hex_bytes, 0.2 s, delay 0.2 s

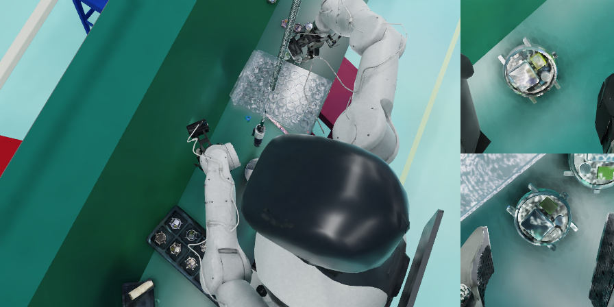R 265 1329 691, -33 93 -16, -45 0 89, 56. L -68 1323 316, -15 93 34, 91 0 42, 62. Camera 1372, 0 97 23, 100 0 0

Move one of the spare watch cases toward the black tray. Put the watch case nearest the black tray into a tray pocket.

7F07FA83B8008008008A47E97F28328008008007B6
